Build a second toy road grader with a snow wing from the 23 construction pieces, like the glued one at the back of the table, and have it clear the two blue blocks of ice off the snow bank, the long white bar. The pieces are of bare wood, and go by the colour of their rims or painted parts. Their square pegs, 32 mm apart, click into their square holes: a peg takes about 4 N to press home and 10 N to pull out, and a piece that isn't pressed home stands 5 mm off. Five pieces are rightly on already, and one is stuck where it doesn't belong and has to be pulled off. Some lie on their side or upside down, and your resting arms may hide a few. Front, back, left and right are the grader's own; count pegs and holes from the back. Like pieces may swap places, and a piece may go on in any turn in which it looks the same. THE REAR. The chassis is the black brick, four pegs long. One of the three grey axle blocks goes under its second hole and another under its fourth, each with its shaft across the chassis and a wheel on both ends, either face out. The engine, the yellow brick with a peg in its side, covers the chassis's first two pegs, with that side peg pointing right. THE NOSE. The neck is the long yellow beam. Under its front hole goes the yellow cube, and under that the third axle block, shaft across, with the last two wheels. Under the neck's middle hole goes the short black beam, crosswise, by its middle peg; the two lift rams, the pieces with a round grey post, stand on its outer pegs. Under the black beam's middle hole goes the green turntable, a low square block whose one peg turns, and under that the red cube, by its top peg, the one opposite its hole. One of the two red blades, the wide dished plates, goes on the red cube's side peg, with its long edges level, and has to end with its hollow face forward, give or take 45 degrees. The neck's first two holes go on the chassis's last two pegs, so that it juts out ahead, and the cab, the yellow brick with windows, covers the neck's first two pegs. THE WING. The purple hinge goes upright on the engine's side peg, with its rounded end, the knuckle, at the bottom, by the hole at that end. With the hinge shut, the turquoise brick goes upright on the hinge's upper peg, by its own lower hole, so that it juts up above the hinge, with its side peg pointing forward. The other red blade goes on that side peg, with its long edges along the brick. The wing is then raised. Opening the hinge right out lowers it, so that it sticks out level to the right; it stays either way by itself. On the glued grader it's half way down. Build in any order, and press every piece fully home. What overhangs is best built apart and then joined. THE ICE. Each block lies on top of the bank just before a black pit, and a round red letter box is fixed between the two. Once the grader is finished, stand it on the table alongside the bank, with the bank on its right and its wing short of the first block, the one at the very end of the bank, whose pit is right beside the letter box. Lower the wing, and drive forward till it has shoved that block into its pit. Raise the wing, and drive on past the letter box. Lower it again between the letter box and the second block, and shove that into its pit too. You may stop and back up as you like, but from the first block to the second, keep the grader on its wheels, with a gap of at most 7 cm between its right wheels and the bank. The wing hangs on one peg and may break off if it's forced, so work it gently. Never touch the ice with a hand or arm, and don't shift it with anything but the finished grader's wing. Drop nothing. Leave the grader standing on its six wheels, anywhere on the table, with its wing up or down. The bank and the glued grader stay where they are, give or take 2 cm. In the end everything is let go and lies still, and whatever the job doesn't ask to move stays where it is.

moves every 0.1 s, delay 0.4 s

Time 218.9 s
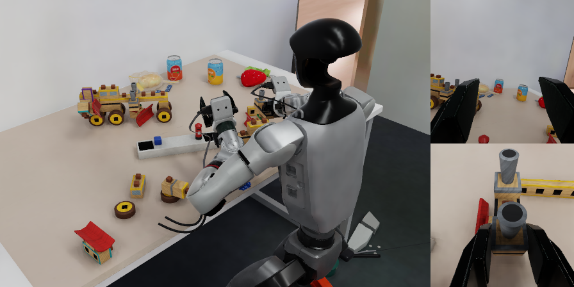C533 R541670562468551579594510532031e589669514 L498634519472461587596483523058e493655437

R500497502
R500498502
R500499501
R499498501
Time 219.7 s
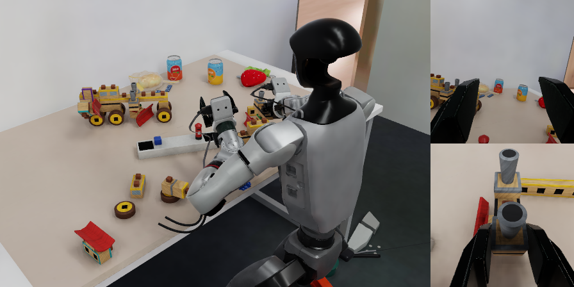C533 R540671562467551580594510532031e589670512 L498634519472461587596483523058e493655437

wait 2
R500504498499500500490
R500510497498502499490
R500513496497501498490
R501515496497500497490
R501514496497499497490
R502514496497499497490
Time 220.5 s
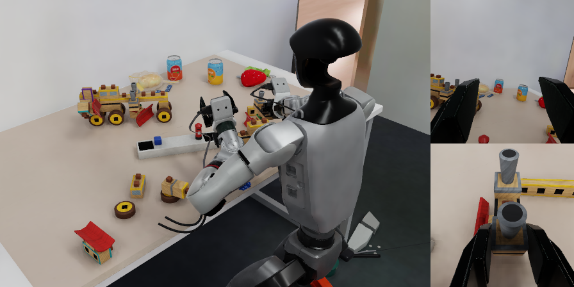C533 R540671562468550580594511532031e588670512 L498634519472461587596483523058e493655437

R502513496496499497490
R502512496497499497490
R503512496497499497490
R503512496497499497490
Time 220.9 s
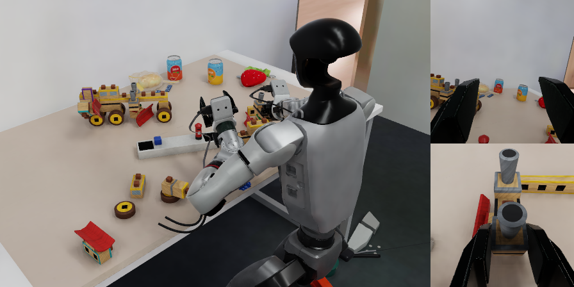C533 R540673562468550580595511530031e588670511 L498634519472461587596483523058e493655437

R503511496496499496490
R503511496496499496490
R502512495496498497490
R501512495496498497490
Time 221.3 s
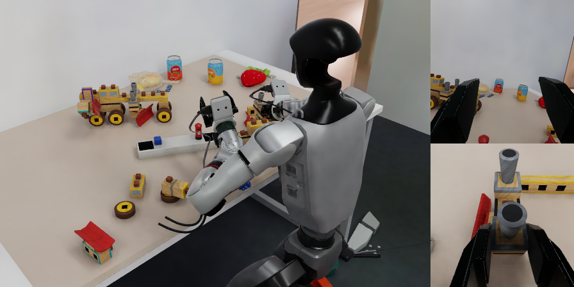C533 R540673562468550581595512530031e588670511 L498634519472461587596483523058e493655437

R502512495497499497490
R502512495497499497490
R503511496497499497490
R503511496496499496490
